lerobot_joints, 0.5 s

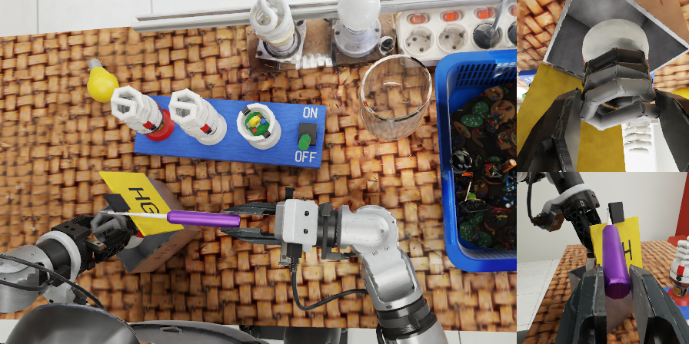R joints -4 -41 2 -29 49 11 64, 182 -42 193, 4 100 8, 100 -4 -1, 18. L joints -135 118 -110 -53 24 -51 -51, 170 140 152, 40 -23 -89, 30 95 -11, 52. Camera 145 -202 853, 15 19 -97, 4 -98 -18
{"right_j1.pos": -4.2, "right_j2.pos": -41.3, "right_j3.pos": 1.8, "right_j4.pos": -28.8, "right_j5.pos": 49.4, "right_j6.pos": 11.2, "right_j7.pos": 64.2, "right_grip.pos": 22, "left_j1.pos": -135.5, "left_j2.pos": 117.9, "left_j3.pos": -109.9, "left_j4.pos": -52.6, "left_j5.pos": 23.7, "left_j6.pos": -51.1, "left_j7.pos": -50.8, "left_grip.pos": 66}

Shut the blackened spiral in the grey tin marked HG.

{"right_j1.pos": -4.2, "right_j2.pos": -41.3, "right_j3.pos": 1.8, "right_j4.pos": -28.8, "right_j5.pos": 49.4, "right_j6.pos": 11.2, "right_j7.pos": 64.2, "right_grip.pos": 4, "left_j1.pos": -129.5, "left_j2.pos": 112.7, "left_j3.pos": -119.0, "left_j4.pos": -56.2, "left_j5.pos": 38.7, "left_j6.pos": -38.9, "left_j7.pos": -43.6, "left_grip.pos": 50}
